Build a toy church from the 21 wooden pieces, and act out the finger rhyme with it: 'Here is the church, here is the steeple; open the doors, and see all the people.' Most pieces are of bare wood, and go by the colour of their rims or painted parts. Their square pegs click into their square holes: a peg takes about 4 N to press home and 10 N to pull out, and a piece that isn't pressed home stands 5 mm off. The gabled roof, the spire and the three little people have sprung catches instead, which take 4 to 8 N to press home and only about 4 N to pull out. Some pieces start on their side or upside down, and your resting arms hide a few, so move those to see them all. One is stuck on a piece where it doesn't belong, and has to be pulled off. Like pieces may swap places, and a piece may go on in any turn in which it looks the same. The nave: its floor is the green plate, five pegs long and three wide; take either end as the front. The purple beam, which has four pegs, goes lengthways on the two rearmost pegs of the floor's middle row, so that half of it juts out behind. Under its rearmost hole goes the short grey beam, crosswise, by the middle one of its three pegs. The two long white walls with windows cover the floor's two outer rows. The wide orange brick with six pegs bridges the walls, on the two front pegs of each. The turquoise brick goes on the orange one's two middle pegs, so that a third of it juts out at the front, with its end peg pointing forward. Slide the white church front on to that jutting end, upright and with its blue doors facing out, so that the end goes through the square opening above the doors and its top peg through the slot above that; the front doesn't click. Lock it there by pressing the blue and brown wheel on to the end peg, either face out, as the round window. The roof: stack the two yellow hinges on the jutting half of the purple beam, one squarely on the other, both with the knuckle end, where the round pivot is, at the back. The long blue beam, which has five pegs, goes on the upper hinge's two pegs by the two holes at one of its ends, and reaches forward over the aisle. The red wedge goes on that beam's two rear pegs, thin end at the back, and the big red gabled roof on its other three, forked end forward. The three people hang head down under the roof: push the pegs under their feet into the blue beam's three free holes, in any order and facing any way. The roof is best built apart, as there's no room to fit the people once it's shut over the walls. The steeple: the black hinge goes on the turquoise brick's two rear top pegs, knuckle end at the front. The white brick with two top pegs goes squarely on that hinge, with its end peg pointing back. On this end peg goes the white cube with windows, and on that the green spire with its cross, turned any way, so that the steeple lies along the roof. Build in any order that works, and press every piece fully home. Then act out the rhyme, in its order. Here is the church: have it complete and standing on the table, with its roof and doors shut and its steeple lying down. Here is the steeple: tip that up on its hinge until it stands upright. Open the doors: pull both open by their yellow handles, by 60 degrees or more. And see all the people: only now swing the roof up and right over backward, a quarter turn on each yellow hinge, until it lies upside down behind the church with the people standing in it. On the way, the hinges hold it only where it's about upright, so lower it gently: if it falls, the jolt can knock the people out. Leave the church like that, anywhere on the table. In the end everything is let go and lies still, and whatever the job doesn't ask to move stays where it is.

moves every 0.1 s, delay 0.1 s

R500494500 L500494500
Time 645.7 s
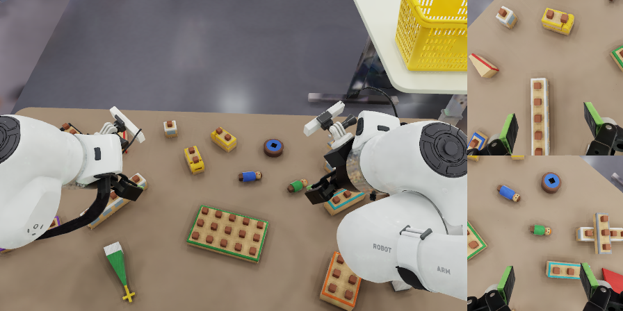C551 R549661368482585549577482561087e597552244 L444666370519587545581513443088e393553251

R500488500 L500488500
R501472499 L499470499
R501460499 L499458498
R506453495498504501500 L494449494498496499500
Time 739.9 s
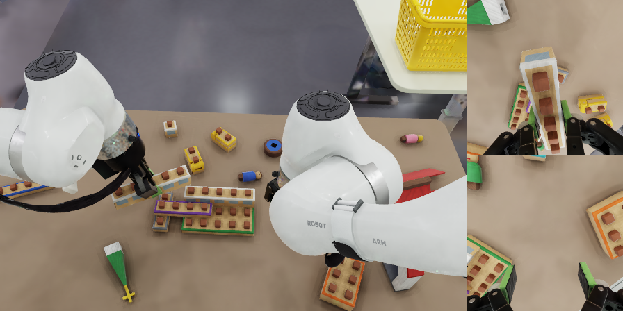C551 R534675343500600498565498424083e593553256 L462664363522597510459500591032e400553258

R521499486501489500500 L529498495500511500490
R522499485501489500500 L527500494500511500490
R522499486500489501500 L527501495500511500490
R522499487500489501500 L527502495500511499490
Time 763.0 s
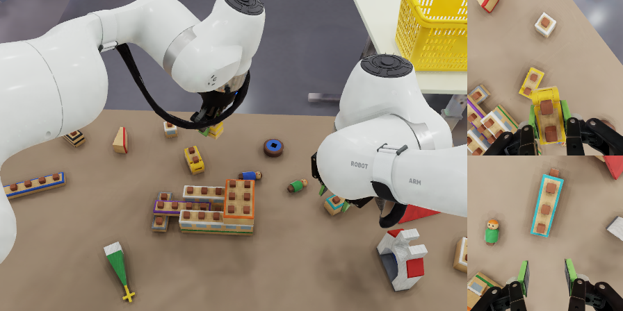C551 R555671361500600500572500431051e594553260 L486662404479597513553500585032e425578303

R509504515499510500500 L486499473500490499490
R508504513499510500500 L486501474500490500490
R508503512500510500500 L486501473500491500490
R506505510500507500500 L487500473500491500490
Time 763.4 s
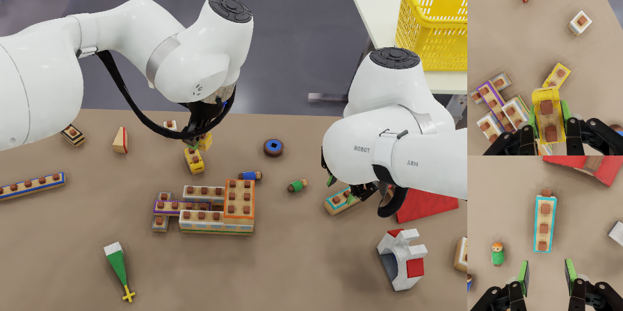C551 R560672367500600500561500420051e593554264 L480661393477597509540501592032e421571295

R504506508500505500500 L486500473501490500490
R504506506499505500500 L487502474501490500490
R503505506500504501500 L487503473500490500490
R501504505 L487507475500491500490
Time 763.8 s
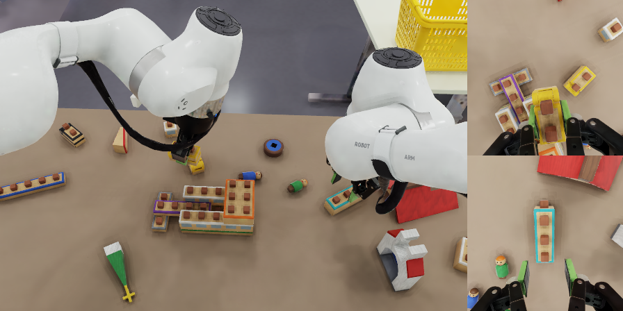C551 R563674370501600500552500415051e592555267 L474661381476597506525500597032e416564287

R501505503500502501500 L488510477500492500490
R501504501 L489515477501492500490
R500503501 L489516477500492500490
R499502501 L493509487500495500490
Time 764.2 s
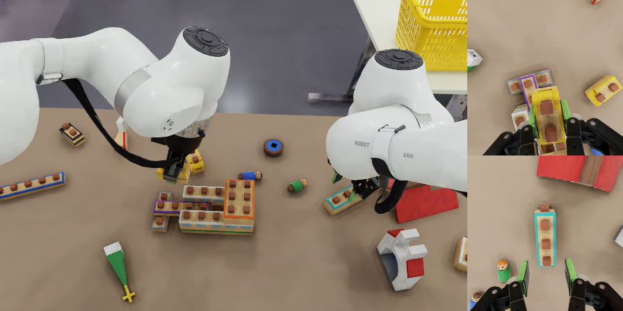C551 R564676371500600500550500414051e592555268 L469666371475597502512501599032e413561282

R499502501 L495509490500496500490
R499502501 L495510490501495500490
R499502500 L494513487501496500490
R499502500 L496510492
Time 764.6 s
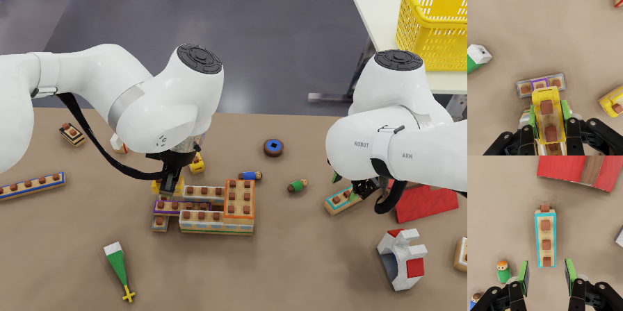C551 R564676371500600500550500414051e592555269 L466670366474597501506501600032e412560280

L497508497500498500490
L499509498
R500501500 L500509499
L500508498
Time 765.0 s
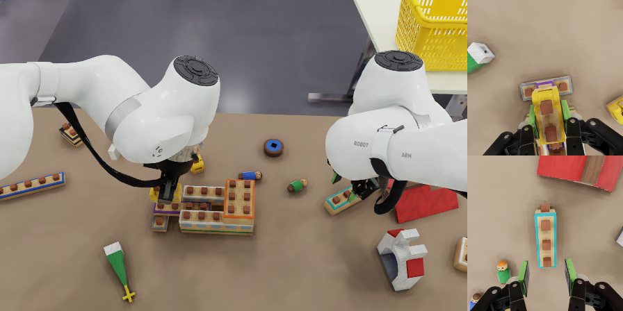C551 R564676371500600500550500414051e592555269 L465673365474597500504501600032e412560280

L499507499
L499507500
L500506501
L500504501
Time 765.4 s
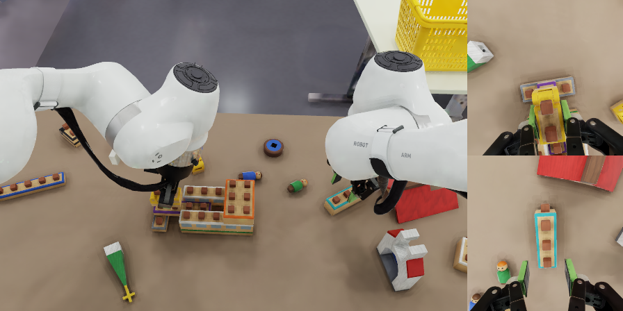C551 R564677371500600500550500414051e592555269 L465676364474597500504501600032e412560280

hold
hold
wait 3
L499501501500499501490
L498503501
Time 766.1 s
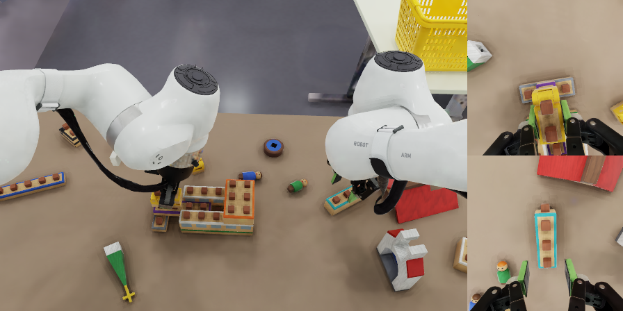C551 R564677371500600500550500414051e592555269 L465677364474597500504501600032e412560281

L499506501
L500507500
L500505501
L500503500
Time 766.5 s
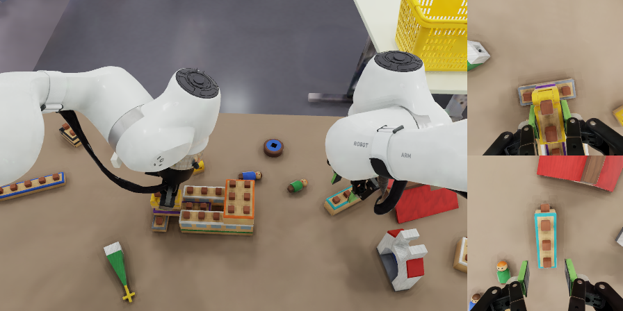C551 R564677371500600500550500414051e592555269 L465679364473596500503501600032e413561282

L500502500
L500505500
L500507500
L500505501
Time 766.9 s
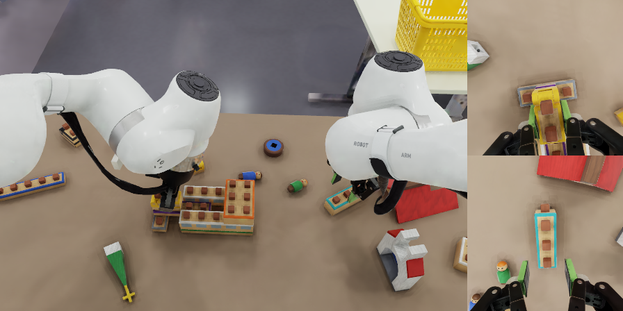C551 R564677371500600500550500414051e592555269 L465680364473596500503501600032e413561282

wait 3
L500504500500500501490
L500507500
L500508501
L500507501
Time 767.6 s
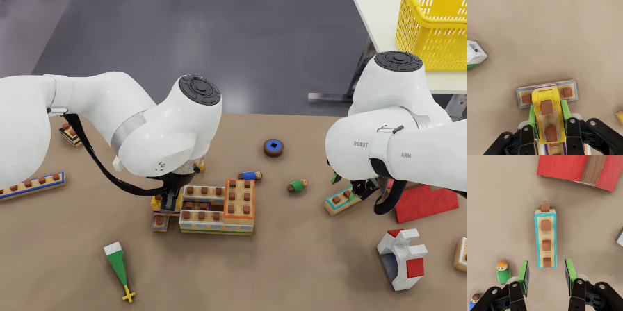C551 R564677371500600500550500414051e592555269 L465682364473596501503500600032e414561283

L500506501
L500500500
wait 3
R502507501 L500500500500500500514
R503515502 L500500500500500500512
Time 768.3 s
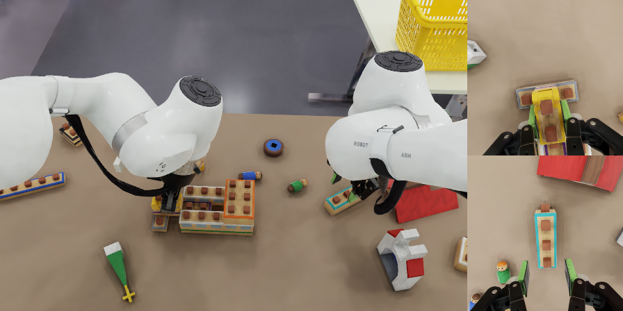C551 R564677371500600500550500414051e592555269 L465682364472596500503501600032e414562283

R503524502 L500500500500500500512
R501527501 L500500500500500500505
R500522500 L502493499
R499517500 L504486499
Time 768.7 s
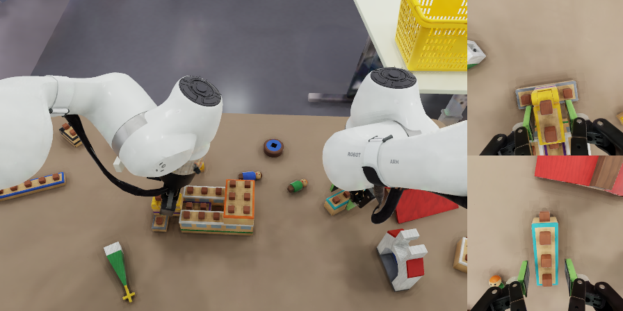C551 R565685372500600500550500414051e590557273 L465682364473596500503500600044e414562283

R499507501 L505480499
L504482499
L503487499
L503490499
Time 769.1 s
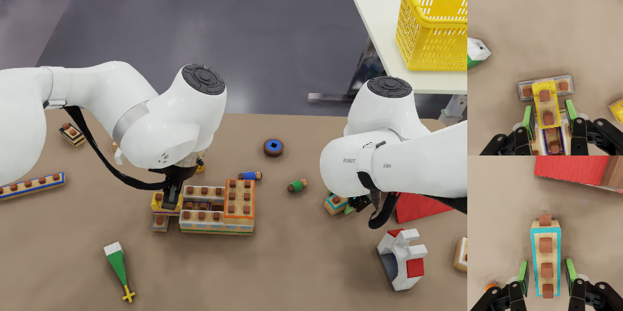C551 R565690372500600500550500414051e589558276 L467676365473596501503500600044e414561281

L502492498
L501493498
L501493498
L501491499
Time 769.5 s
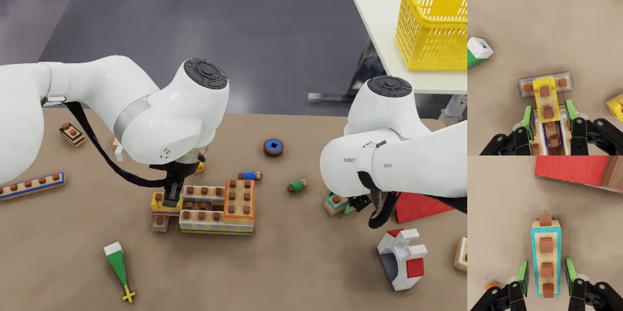C551 R565689372500600500550500414051e589558276 L467674365473596501503500600044e413561281

L502491499
L501492499
L501496498
L500497498
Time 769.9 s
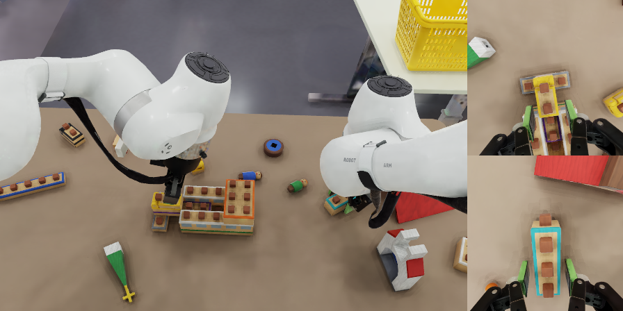C551 R565689372500600500550500414051e589558276 L468671365473596501503500600044e413560280

hold
hold
hold
hold
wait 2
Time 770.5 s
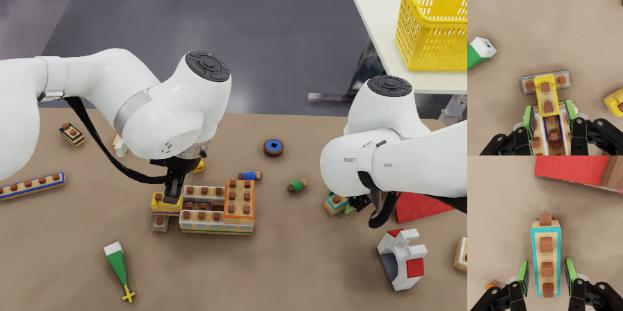C551 R565689372500600500550500414051e589558276 L468670364473596500503500600044e413560280

hold
hold
R500499500499500499460 L500501503500499500540
R500499500499500499460 L501501506500498499540
R500500500500500500460 L503502514501496497537
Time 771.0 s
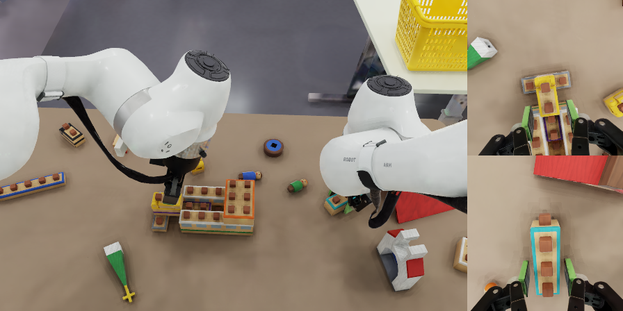C551 R564689372500600499550500414044e589558276 L468670365473596500502500600052e413560280

R501502500501500500460 L505503520502494496528
R501502500500500500467 L505504525502493495518
R501502500500500499467 L506504526502492495509
R501497500500500499468 L506504526502492495500
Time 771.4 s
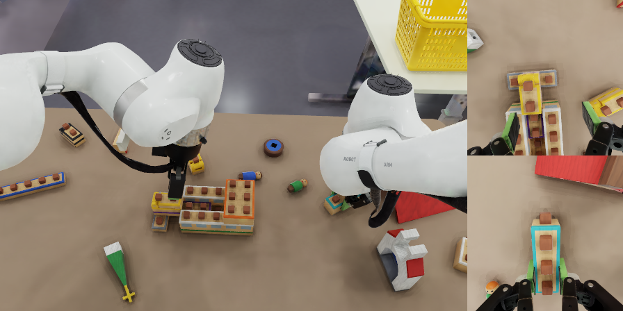C551 R564689372500600500550500414032e589558275 L469671371478597500495499600084e414562283

R501492500 L506504525501493495500
R497482499500502500490 L506504523501493495500
R491474498 L505503523501493495500
R482475496499504500490 L505503522501493496500
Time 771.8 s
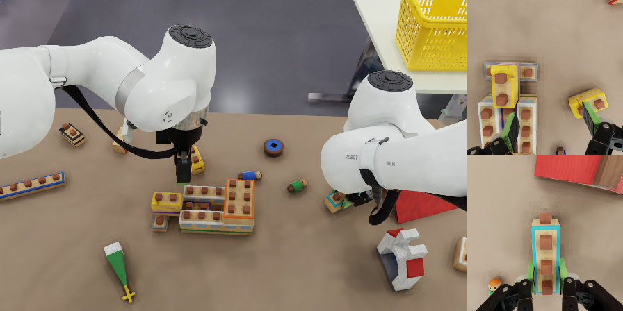C551 R564685372500600500549500413032e589557274 L472672382486599500482498598084e416565290

R477482496499506500490 L506503521501494496500
R473486496500507500490 L505503521501494496500
R473486496500507500490 L505503519501494496500
R473486495500508500490 L504503518501494496500
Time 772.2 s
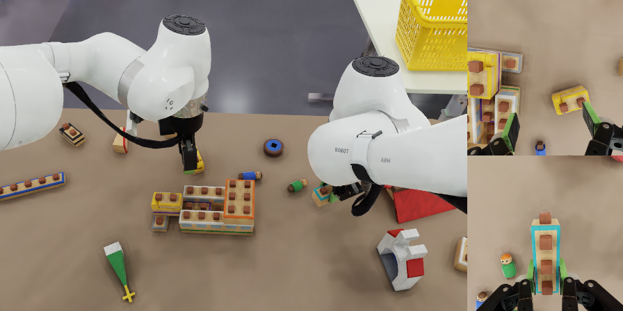C551 R554679370500600500541500409032e589556271 L474673390492600500473498596084e417568294

R473486495500508500490 L505504517500495497500
R472486495500507499490 L504504516500496497500
R473486495500507499490 L503503516500496497500
R473485496500507500490 L502504512500496498500
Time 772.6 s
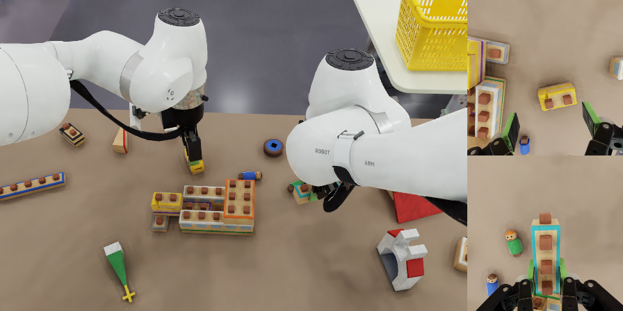C551 R543674369500600500531500405032e587556270 L475674396497600499466500594084e418571298

R473487496500507500490 L502505509500497499500
R472487495500508500490 L503507506
R471487495500508500490 L503505506501498499500
R473486496500507500490 L502504505
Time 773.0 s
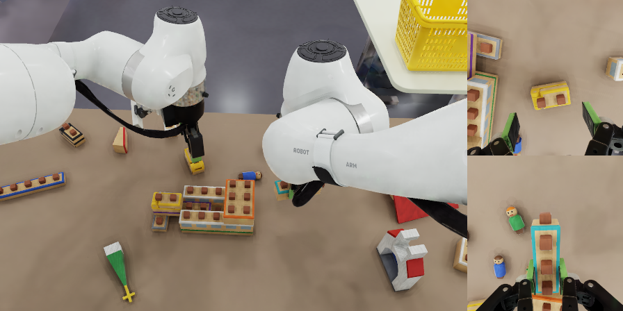C551 R533670367500600500522500402032e586556270 L476676399498600499463501593084e419573301

R473486496499507500490 L500504504
R472486496499507499490 L500504502
R472487495500507500490 L500503502
R472487496500507500490 L501503502
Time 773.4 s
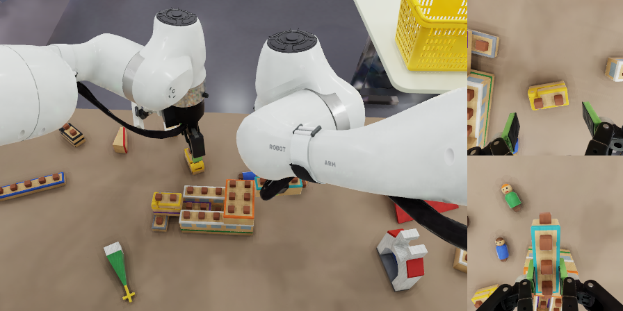C551 R522665366500600499511499401032e583557271 L476677400499600499462500593084e419574301

R475487496500507500490 L501503502
R483490498500505499490 L501503502
R486493498500504499490 L500502501
R488495497500504500490 L500501501
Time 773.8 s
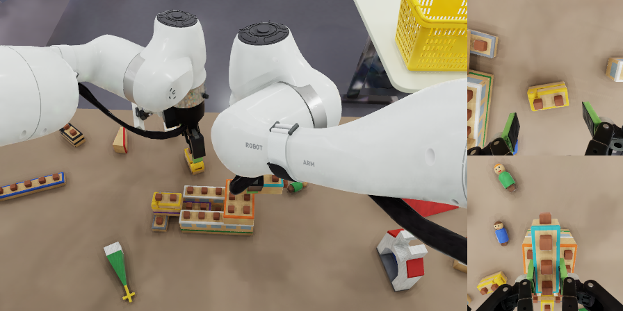C551 R512661364500600500501500400032e580558272 L476678400499600499462500593084e419574301

R484494497500503500490
R489499498500502500490
R494503499 L500501501
R496505500500502500490
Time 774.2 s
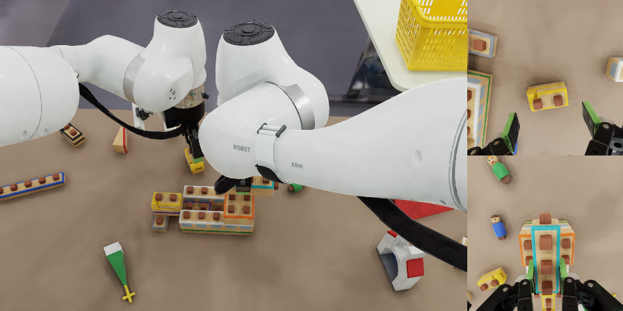C551 R507661364500600499498499400032e578559273 L476678400499600500462500593084e419574301

R495503499
R496503499
R498504500
R500504500
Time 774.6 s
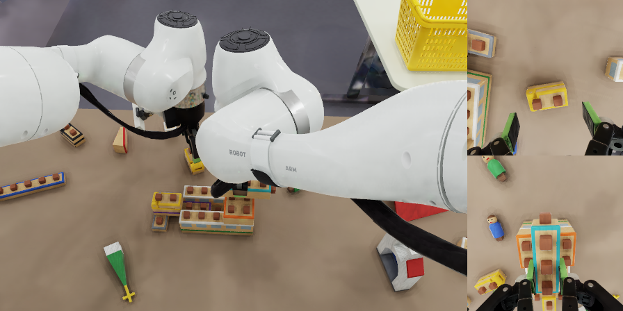C551 R506664363500600499496499400032e577560274 L476678400499600500462500593084e419575302

hold
R500497500
R500496500
R500496500
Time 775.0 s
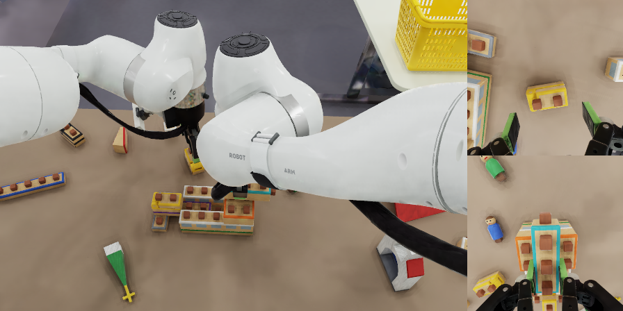C551 R506665364500600499496499400032e577560275 L476678400499600500462500593084e419575302

R500498500
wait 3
R500501499500499500490
R500503498501497499490
R501503498
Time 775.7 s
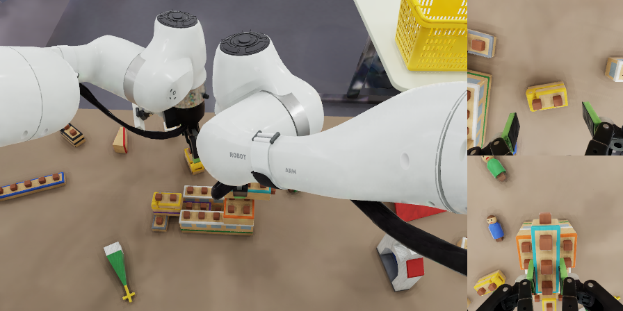C551 R506665363500600500497500400032e577560274 L476678400499600500462500593084e419575302

R500503499
R500503500
R500504500
R500506500
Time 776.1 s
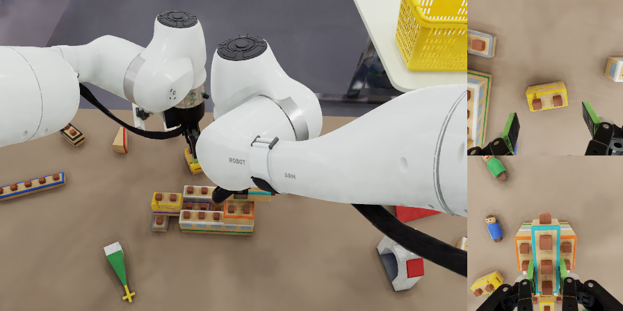C551 R506666363501600500499500400032e577560274 L476678400499600500462500593084e419575302

R500506500
R500505500
R500502500
hold
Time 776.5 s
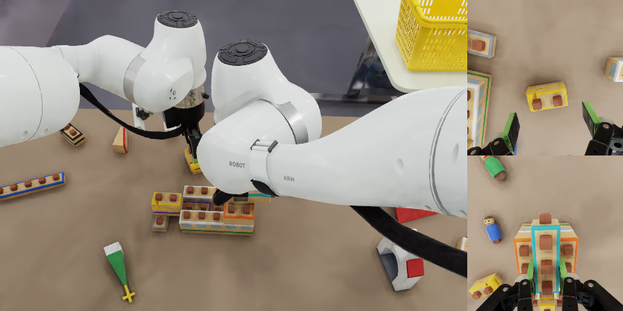C551 R506667363501600500499500400032e577560275 L476678400499600500462500593084e419575302

hold
R500504500
R500507500
R500508500
R500510500
R500510500
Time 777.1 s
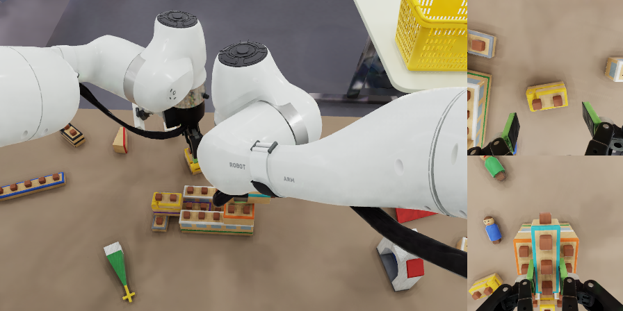C551 R506668363501600501498501400032e577560275 L476678400499600500462500593084e419575302

R500509500
R500507499
R500507499
R500503499
R500499499
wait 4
R500500499500500500514 L502505499
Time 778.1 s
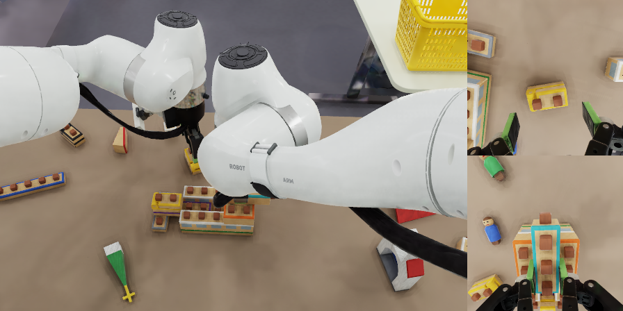C551 R506669363501600501498501400032e576560275 L476678400499600500462500593084e419575302

R500500500500500500506 L504511498
R500500500500500500506 L504519499500499499500
L502522500
R500492501 L500521500
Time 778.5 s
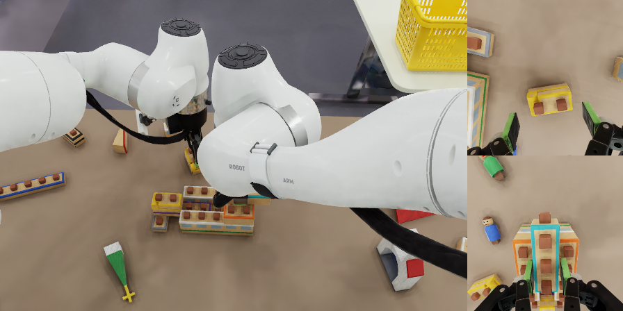C551 R506669363501600501499501400038e577560275 L477683400499600499462500592084e420576303

R500485500 L501517500
R500481500 L501513500
R500490500 L501507500
R499496501 L501504499
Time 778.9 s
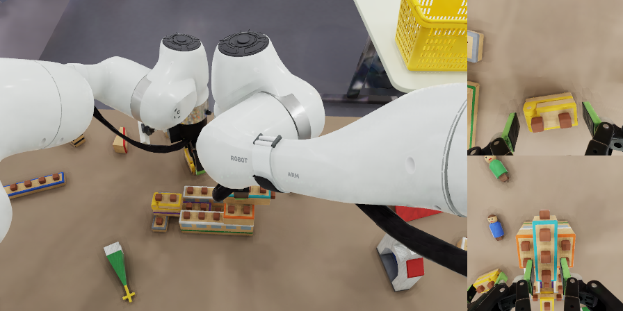C551 R507663363501600501498501400038e578559273 L477690400500600499461501592084e421578305

R499495501 L501502499
R499491501 L501503499
R500491500 L500504500
R500493500 L500504500
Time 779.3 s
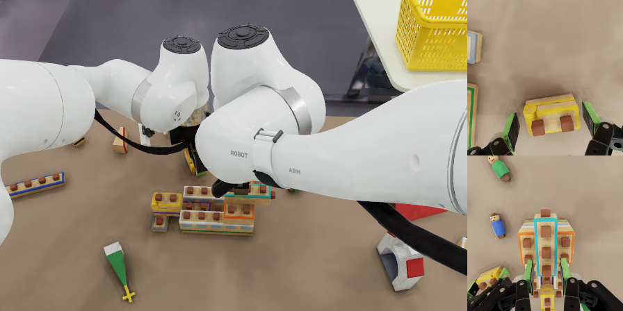C551 R507660363501600501498501400038e578559273 L477691400500600499461501592084e421578305

R499494500 L501503500
R499494500 L501502500
R499496500
hold
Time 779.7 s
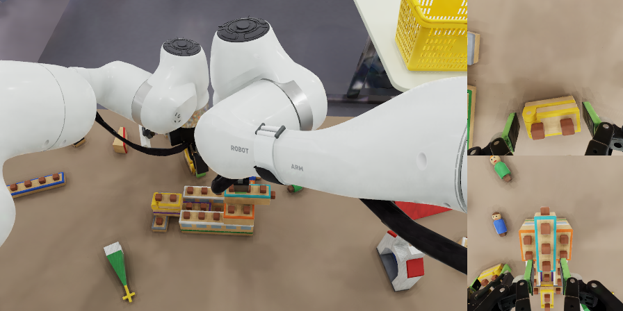C551 R506658363501600501499501400038e578558272 L477692400500600499461501592084e421579305

hold
hold
hold
hold
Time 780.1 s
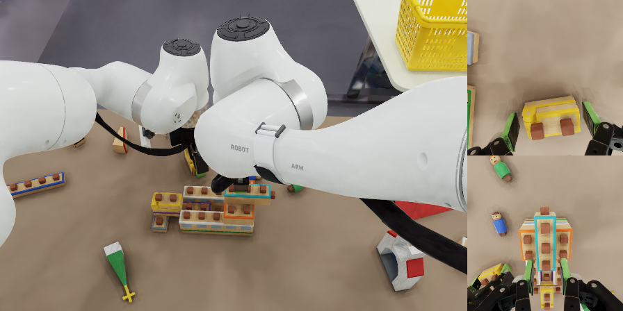C551 R506658363501600501498501400038e579558272 L477692400500600499461501592084e421579305

hold
hold
R504500499500500500530 L500500500500500500460
R507500498500499500530 L500500500500500500460
R516499494500499500528 L500500500500500500460
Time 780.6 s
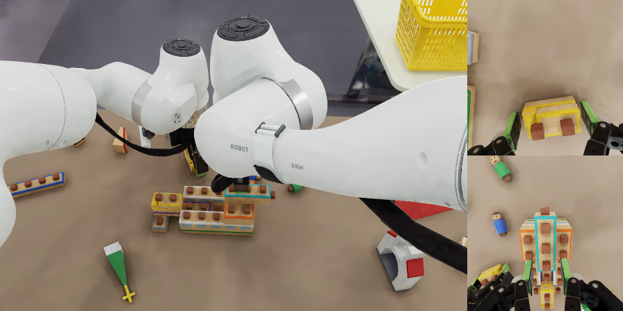C551 R507658363501600500499500400045e579558272 L477692400500600499461501592076e421579305

R522498492500499500518 L500500500500500500460
R527498490500498501510 L500500499500500500460
R528498490 L500500500500500500460
R528499490501498501500 L500496500500500500460
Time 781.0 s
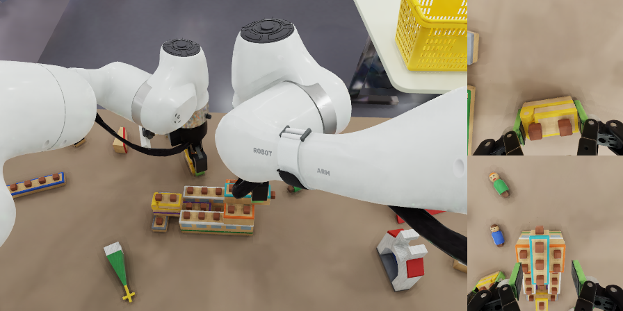C551 R514657360501600500501500400068e583556268 L477692400500600499461501592064e421579305

R527499490 L500491500
R527499490500498500500 L500482498500503500490
R527499490 L499477496499506500490
R527498491500498500500 L497481492499511500490
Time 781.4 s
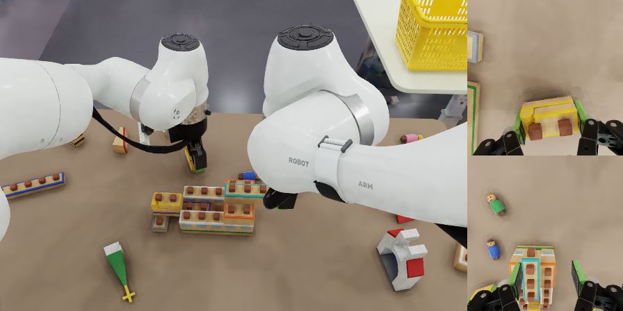C551 R525657356500600500503500400068e589553261 L477689400500600500463500593064e421577304

R527498489 L496487490500515500490
R527499490501498500500 L496493488500517500490
R526499491 L496492488500518500490
R526499492501498500500 L495492488500519500490
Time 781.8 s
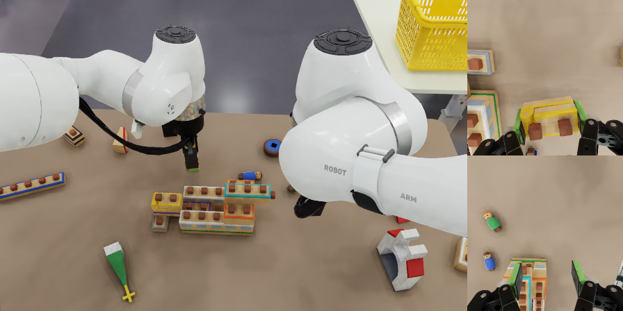C551 R537656351500600500506500400068e596552253 L476683395500600499486501599064e418573300

R526499491 L494493488500519500490
R526499491500498500500 L495493487501518500490
R525499491 L496493488501518500490
R525498492500498500500 L496493488500519500490
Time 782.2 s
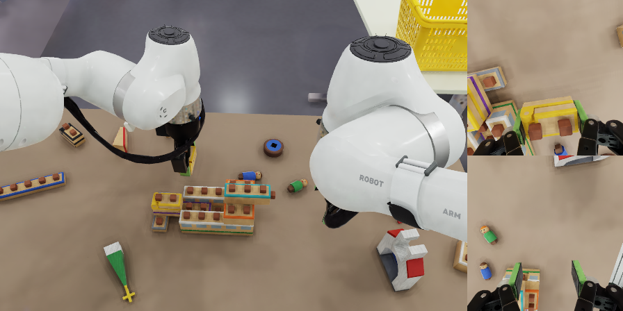C551 R546655348500600500508500400068e600552247 L475680391500600499510501599064e416570297

R525499491 L495493488500519500490
R525499490501498500500 L495493488500518500490
R524499491 L496492487500518500490
R524499492501498499500 L496492488500519500490
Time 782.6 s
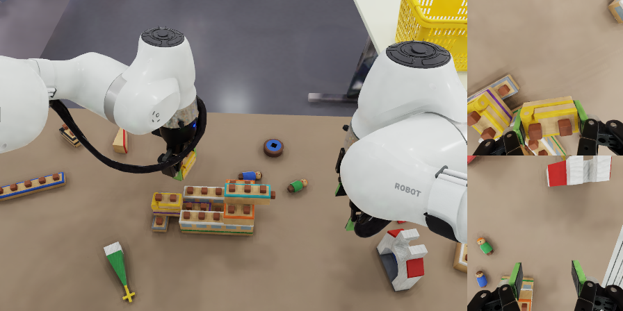C551 R556654344500600499510500401068e605552240 L473677385500600499541501591064e413566292

R524499492 L495493488500519500490
R523499492500498500500 L495493488500519500490
R523499492 L495492488501518500490
R523499492 L496493487500518500490
